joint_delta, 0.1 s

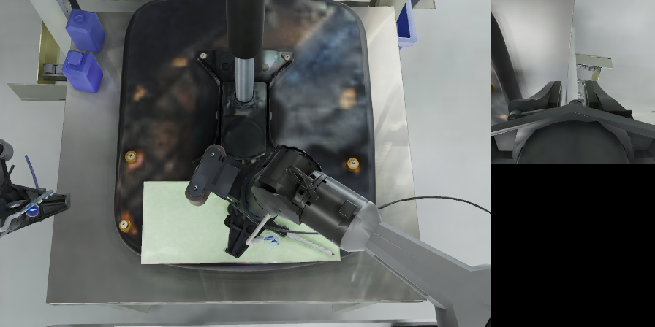R joints 54 95 -79 3 66 -11, 214 -2 114, 10 20 -98, -89 46 0, 37. L joints 6 59 -46 0 57 2, 233 320 123, 43 4 -90, -8 100 1, 23. Camera 27 3 919, 30 0 -95, -2 -100 0

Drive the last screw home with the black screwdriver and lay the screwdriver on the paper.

R504490514495497489501 L513499500515466469501
